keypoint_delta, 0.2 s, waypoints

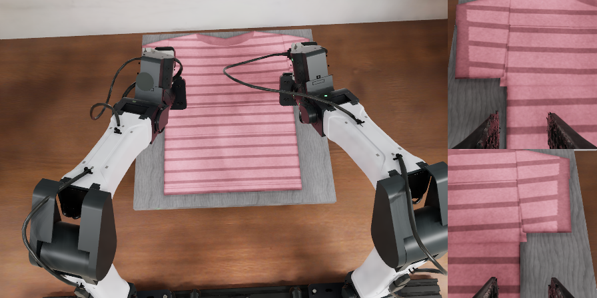R 161 763 467, -2 73 68, 100 -1 4, 34. L -139 761 457, 1 72 69, 100 -2 1, 33. Camera 911, -1 93 36, 100 1 0

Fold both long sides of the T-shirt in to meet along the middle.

R500500500495500501504500501 L502503501497503500488501497
